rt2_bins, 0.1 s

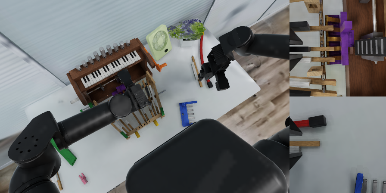R 302 -433 65, 0 1 -100, 38 93 0, 28. L 386 -46 82, 25 -1 -97, -4 -100 0, 16. Camera 163 28 848, 26 -16 -95, -52 -85 0

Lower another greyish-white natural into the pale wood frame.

0 128 128 128 128 128 128 185 128 128 129 128 128 128 197
